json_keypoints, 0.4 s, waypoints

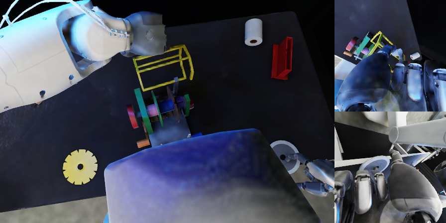R 121 -368 16, 2 41 -91, -93 33 13, 65, tips -55 -58 204, -55 -137 203, -26 -75 100, -5 -78 94, 13 -85 83. L 499 38 272, 48 -1 -88, 19 -98 11, 18, tips -41 83 194, -42 110 195, -25 76 99, -4 79 94, 15 84 84. Camera 175 37 814, 25 -3 -97, -13 -99 0
{"right": {"points": [118.6, -417.2, 126.0, 160.6, -382.4, 11.1, 81.5, -354.1, 21.9], "thumb": [-54.5, -58.0, 203.5], "index": [-54.5, -137.2, 203.2], "middle": [-25.7, -75.4, 100.1], "ring": [-4.7, -78.0, 93.7], "little": [13.4, -84.8, 83.3]}, "left": {"points": [442.0, 38.8, 377.6, 502.5, 19.5, 274.1, 495.4, 56.1, 269.9], "thumb": [-40.5, 82.6, 193.8], "index": [-41.8, 110.0, 195.4], "middle": [-24.6, 76.4, 99.2], "ring": [-4.3, 78.5, 94.1], "little": [14.8, 84.1, 83.9]}}

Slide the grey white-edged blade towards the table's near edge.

{"right": {"points": [107.9, -427.5, 125.0, 148.2, -393.1, 9.5, 70.1, -364.7, 21.1], "thumb": [-54.9, -57.2, 203.5], "index": [-54.6, -137.3, 203.2]}, "left": {"points": [468.0, 42.5, 356.6, 533.7, 26.7, 256.2, 528.0, 57.0, 252.6], "thumb": [-40.4, 82.6, 193.8], "index": [-41.6, 109.4, 195.2]}}
